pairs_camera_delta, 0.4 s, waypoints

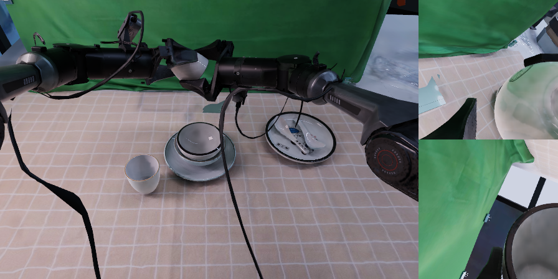R -37 -159 590, -89 -16 44, -31 90 -30, 76. L -65 -168 578, 82 -15 55, 54 -9 -84, 97. Camera 518, 3 -68 -73

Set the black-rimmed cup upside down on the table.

R: position x=+0 y=+1 z=+0 rotation rx=-0.1 ry=-0.2 rz=-0.3 grip=-41 | L: position x=+8 y=-1 z=+4 rotation rx=-0.5 ry=+0.2 rz=-0.9 grip=-39
